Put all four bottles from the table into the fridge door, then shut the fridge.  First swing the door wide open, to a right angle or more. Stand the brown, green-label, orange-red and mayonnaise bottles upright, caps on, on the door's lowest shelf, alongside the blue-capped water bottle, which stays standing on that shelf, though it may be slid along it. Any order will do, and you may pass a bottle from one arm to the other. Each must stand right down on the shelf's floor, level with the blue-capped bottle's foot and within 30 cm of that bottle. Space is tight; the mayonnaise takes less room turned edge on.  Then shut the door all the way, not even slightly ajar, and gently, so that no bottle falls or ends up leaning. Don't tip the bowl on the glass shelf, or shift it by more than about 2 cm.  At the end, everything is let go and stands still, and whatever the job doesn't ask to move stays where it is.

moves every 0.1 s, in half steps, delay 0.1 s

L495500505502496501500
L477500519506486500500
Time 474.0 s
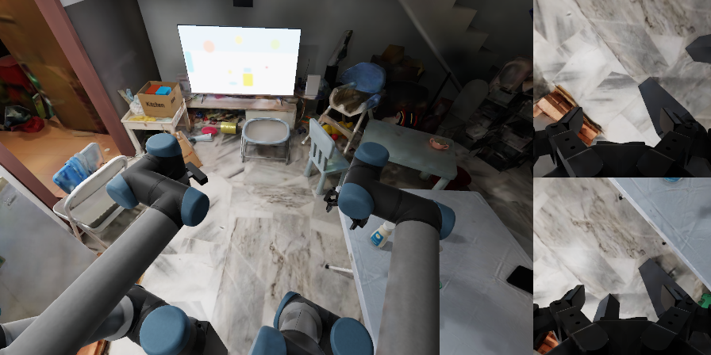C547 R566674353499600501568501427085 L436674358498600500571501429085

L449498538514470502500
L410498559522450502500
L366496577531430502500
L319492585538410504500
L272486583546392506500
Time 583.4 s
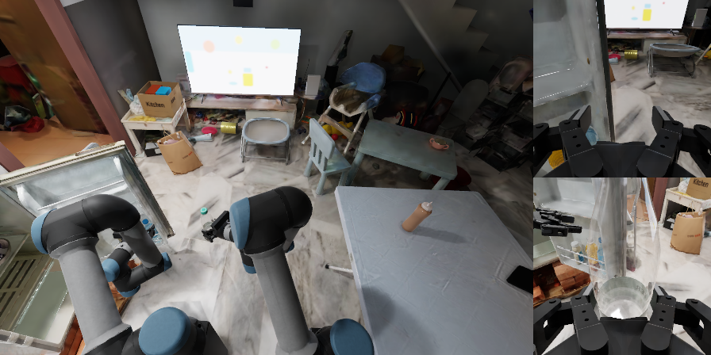C547 R437746390429551548555500583056 L359760403507537593600500493068

L705334497500556500500
L739316469502564501500
L699350467502552501500
L721338437502560499500
L661384445502544499500
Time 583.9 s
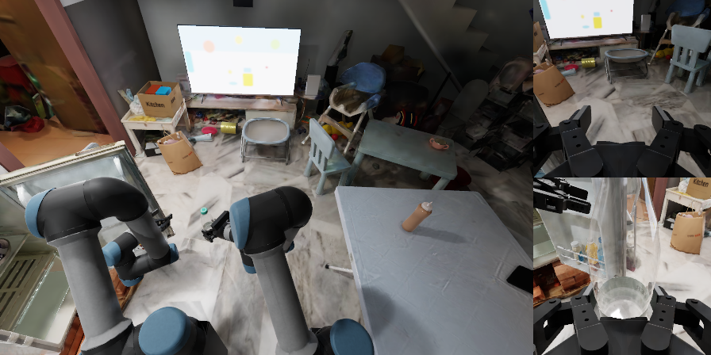C547 R437746390429551547555500583056 L389735403533536587593500465068

L679376422502548499500
L685378401502552499500
L687380385502552499500
L668394385502550499500
L631420402502538499500
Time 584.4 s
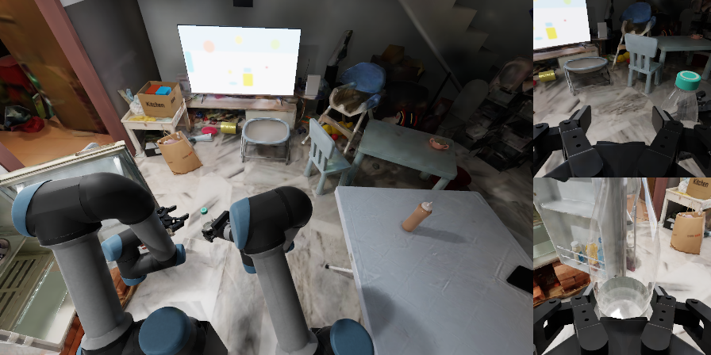C547 R437745390429551548555500583056 L417716391555535576581500442068

L586448431501526498500
L550470457501516498500
L527484476501508498500
L514492487
L508496494
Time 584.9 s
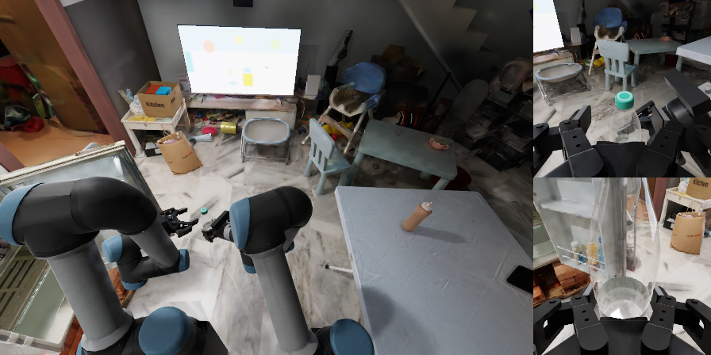C547 R437745390429551548555500583056 L430708381565534568573500431068

L503498497
hold
hold
hold
hold
L505504505499500502485
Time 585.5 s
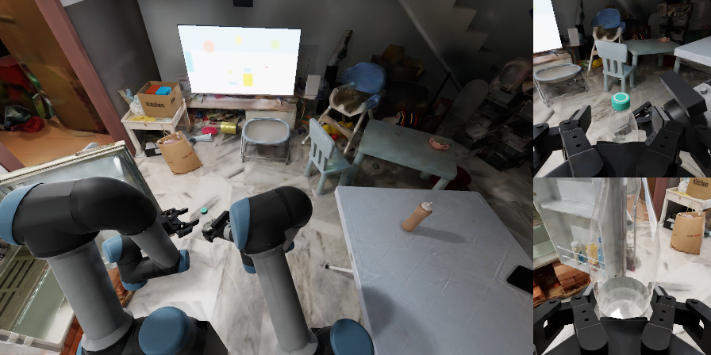C547 R437745390429551548555500583056 L430708381565534568572500431068

L509508513499500502485
L514512518499500502485
L519514522
L521516524500500500495
L522516526
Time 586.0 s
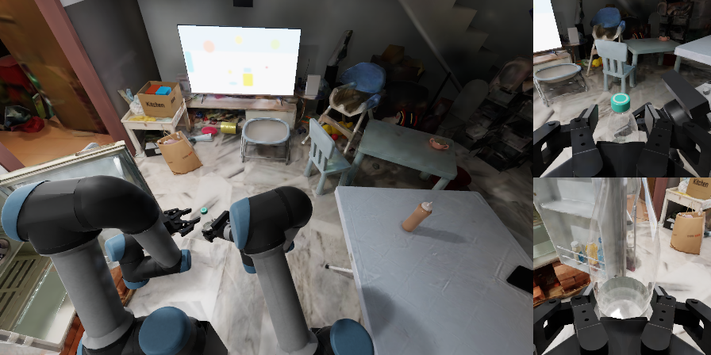C547 R437745390429551548555500583056 L432709382565534568572500431053

L522516526
L522516528
L522516528
L522514528
L522514526
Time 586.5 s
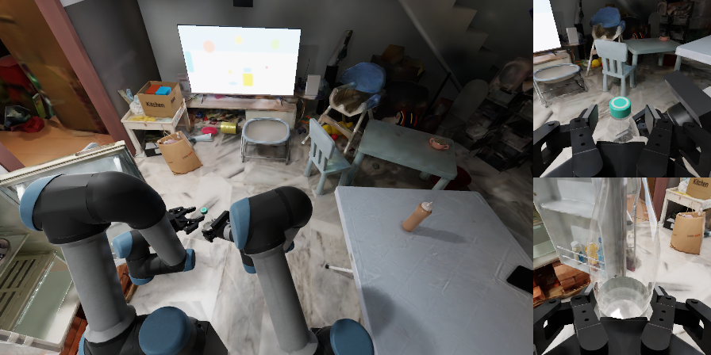C547 R437745390429551548555500583056 L435711386565534568572500431053

L522514526
L517512521
L517512521
L515512521
L514510518
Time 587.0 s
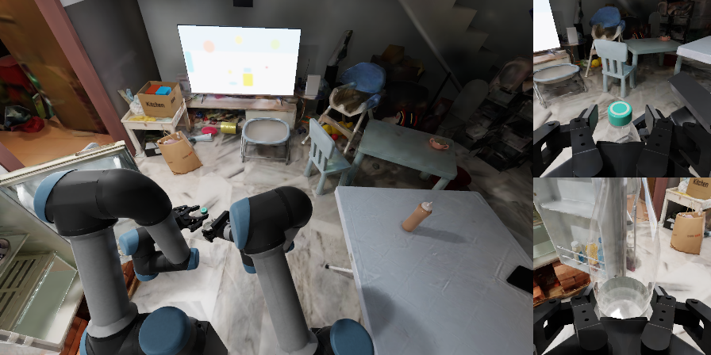C547 R437745390429551548555500583056 L438713389565534568572500431053

L511508515500500500460
L508506510500500500460
L504504507500500500460
L500504506
L501502504500500500460
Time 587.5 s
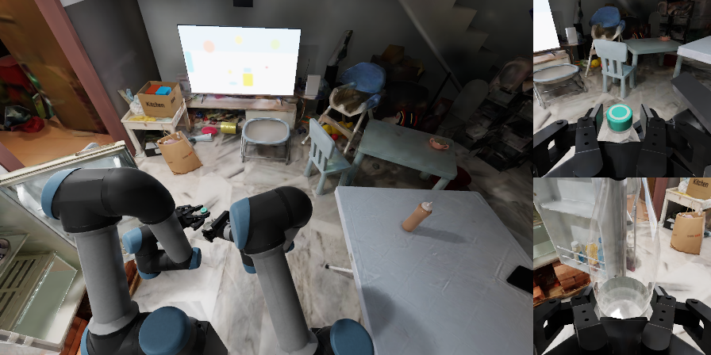C547 R437745390429551548555500583056 L440713390565534568572500431035

L499504504500500500473
R501500498500500500529 L499504504500500500473
R501500498500500500529 L499502504500498500473
R501500498500500500529 L499502502
R501500498500500500529
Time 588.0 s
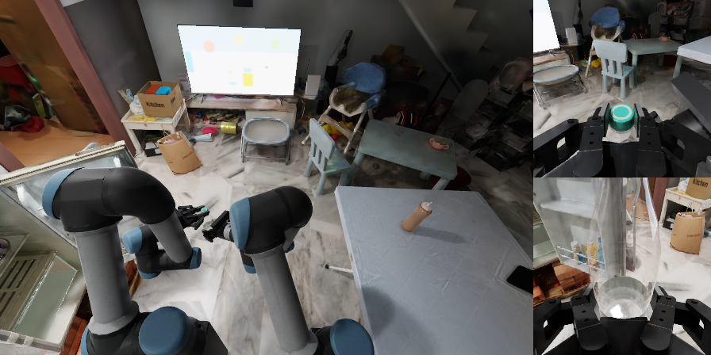C547 R438745390429551548556500583057 L440713390565534568572500430027

R505494495500500500526 L494496507
R510486492500500500512 L490488508
R515480489 L485482511
R518476488 L480474513
R522474487 L478470515
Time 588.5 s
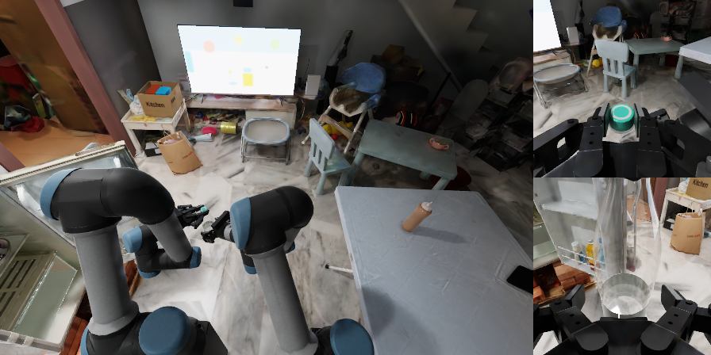C547 R438744389429551548555500583085 L439713391565534568572500431027

R522472487 L476468514
R519478490 L480474511
R514486495 L488480507
R509492498 L493486504
R506498502 L495490503
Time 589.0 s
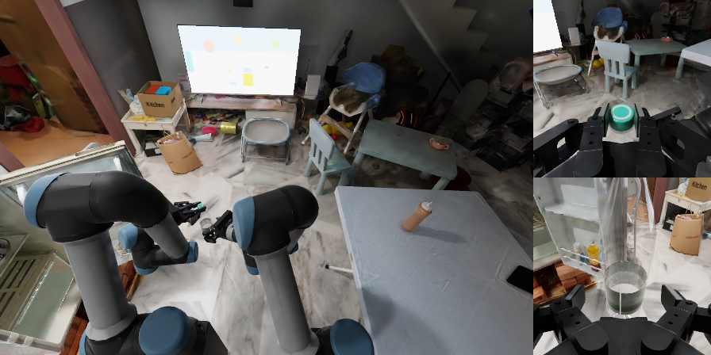C547 R441740387428551548555500583085 L436710393565534568573500431027

R504500501 L498492501
R504502501 L498494501
L498496499
hold
hold
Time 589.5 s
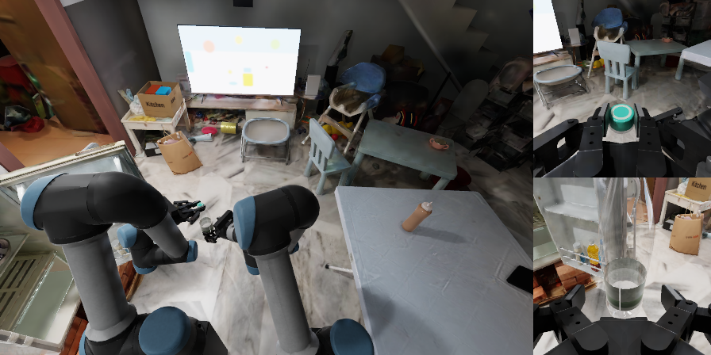C547 R441740387429551548555500583085 L436709393565534568573500431027

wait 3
L492504508498498499490
L464516526498488501490
L422536552493472502490
L367560581490450506490
L308584603488430505490
L246606612486410507490
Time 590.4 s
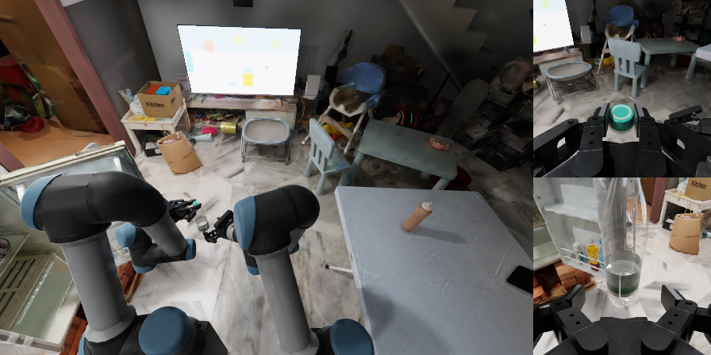C547 R441740387429551548556500583085 L428712399557536574579500439027

L287588587489426503490
L245602576489414503490
L307576549493436502490
L255594538493420502490
L310574523496438501490
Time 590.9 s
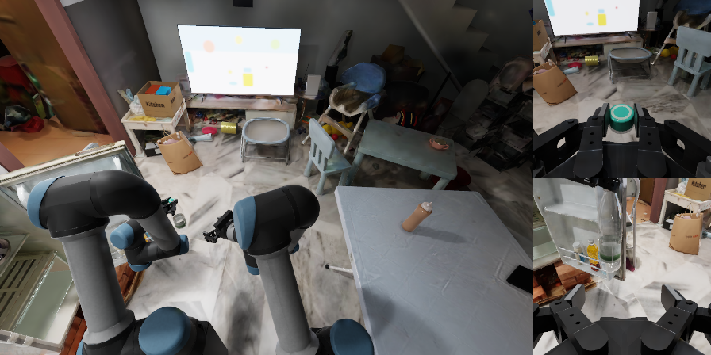C547 R441740388429551548556500583085 L394725412523541588597500475027

L250594508496418501490
L306574499496436501490
L246594476496418501490
L304574474498436499490
L253592442500418500490
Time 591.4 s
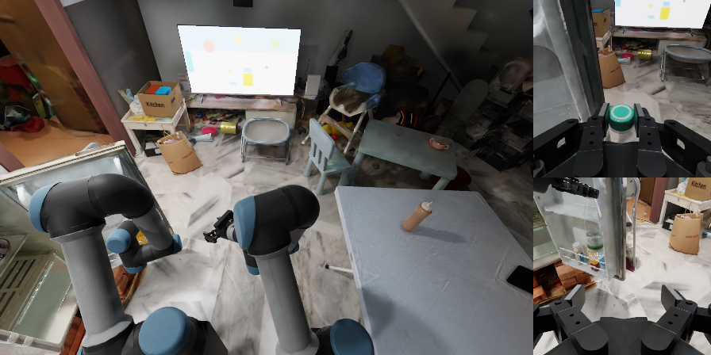C547 R441740388429551548556500583085 L361737414489543589599500512027

L311572449500436500490
L270590416502420501490
L246600380504410501490
L294584395504426501490
L285590366505418503490
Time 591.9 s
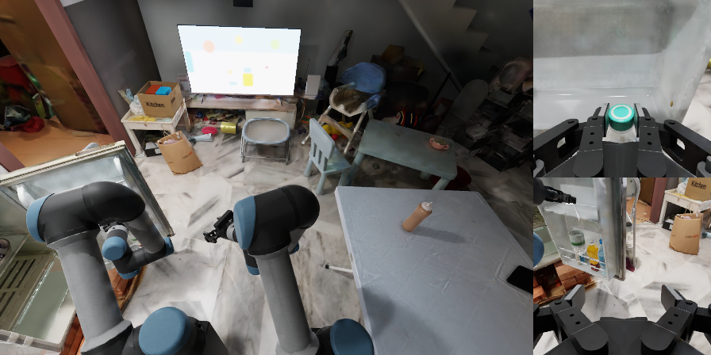C547 R441740388429551548556500583085 L327749404455543578587500550027

L298588348507418504490
L346570375505436503490
L358568370507438504490
L383560379505446503490
L408548400505458503490
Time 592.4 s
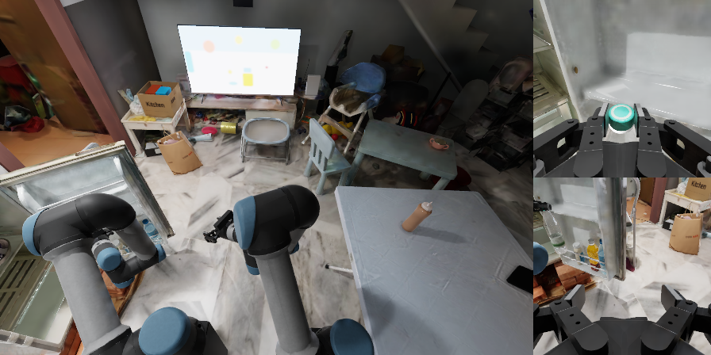C547 R441740388429551548556500583085 L300760385428539557562500578027

L436536428503470503490
L463524453502482501490
L482516475500490500490
L491510485
L498508493
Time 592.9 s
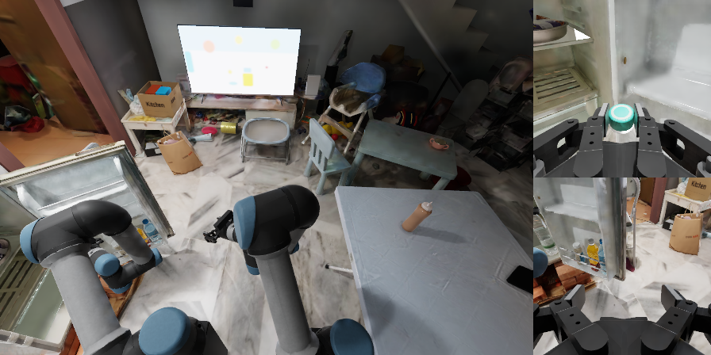C547 R441740388429551548556500583085 L290765375420537547550499587027

L499506496
L501506498
L501504498
hold
hold
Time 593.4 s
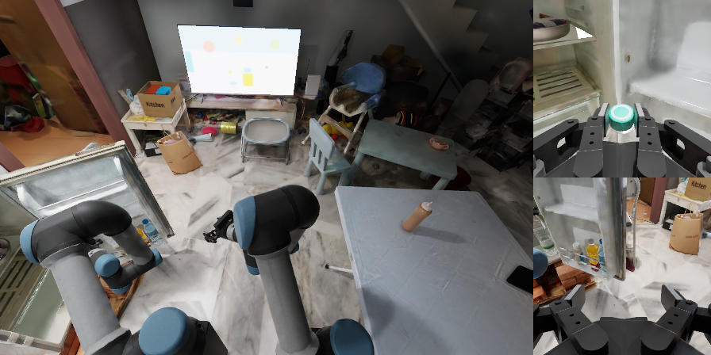C547 R441740388429551548556500583085 L290765374419538546549499587027

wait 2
L498500506503500503490
L495500511509500506490
L494502517511500507490
L493502521514500510490
L492502523514500510490
L492502523516500510490
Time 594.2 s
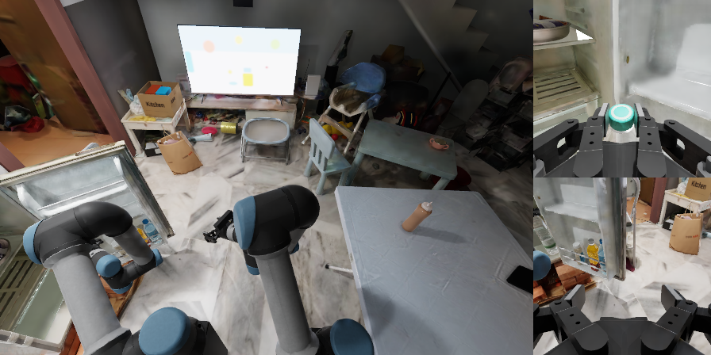C547 R441740387429551548556500583085 L289766376418534547549497587027

L492500523515500512490
L492500523515500512490
L492500525515500512490
L492502525515500512490
L492502523516500510490
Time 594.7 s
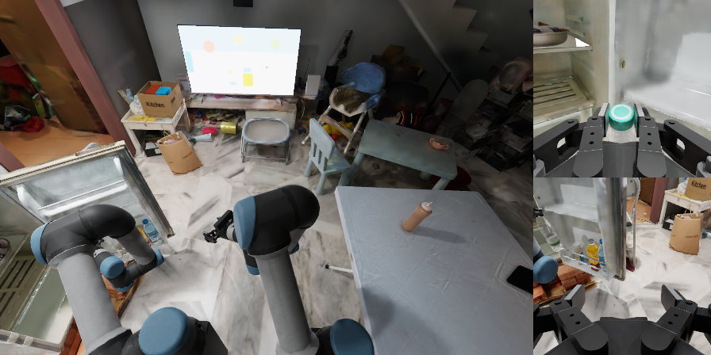C547 R441740387429551548556500583085 L288766379417526549549493587027

L493502521516500510490
L493504519516500510490
L496504515516500510490
L497506512516500510490
L498508508516500510490
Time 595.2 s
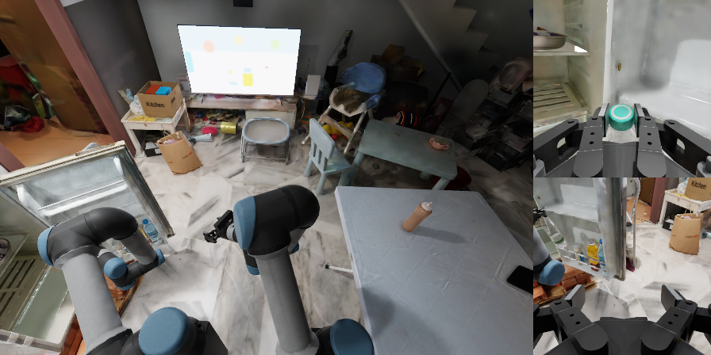C547 R441740387429551548556500583085 L286767381415517550549489586027

L500508506518500511490
L500508506518500511490
L500512506518500511490
L500514506516500508490
L500518508513502507490
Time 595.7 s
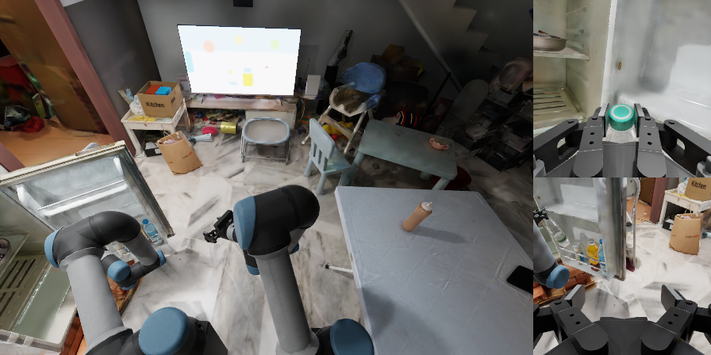C547 R441740387429551548556500583085 L286769382415508551550484585027

L497520510509502504490
L496522514505502503490
L496524514
L494526515500500500490
L494530517
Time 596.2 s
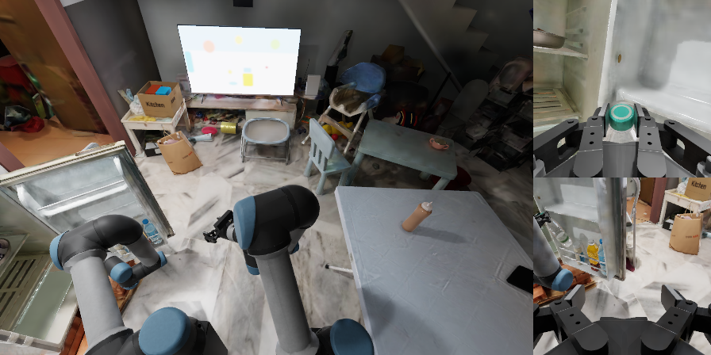C547 R441740387429551548556500583085 L285772383415504552551482584027

L493530519495500497490
L493532521493500496490
L490528524491500496490
L489526528489500495490
L488522530486502492490
